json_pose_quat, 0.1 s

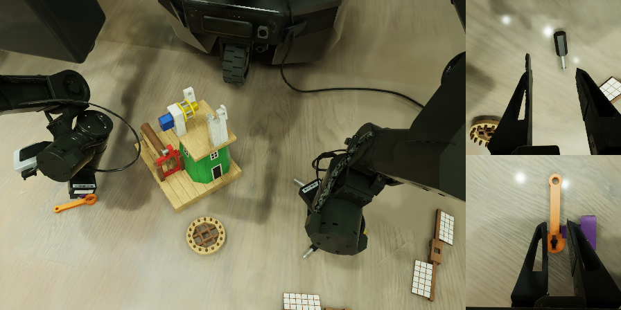R 280 -228 54, 29 -41 -86, -82 -57 0, 18. L 246 255 71, -1 -1 -100, 70 71 -1, 36. Camera 516 163 642, -56 -14 -82, -25 97 0
{"right": {"position": [0.280, -0.228, 0.054], "rotation": [0.121, 0.855, -0.447, 0.231], "gripper": 0.018}, "left": {"position": [0.246, 0.255, 0.071], "rotation": [0.001, -0.381, -0.925, 0.004], "gripper": 0.036}}

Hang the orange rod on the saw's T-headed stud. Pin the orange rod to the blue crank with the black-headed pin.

{"right": {"rotation": [0.122, 0.855, -0.447, 0.232], "gripper": 0.017}, "left": {"position": [0.247, 0.257, 0.067], "rotation": [-0.003, -0.364, -0.931, 0.003], "gripper": 0.035}}
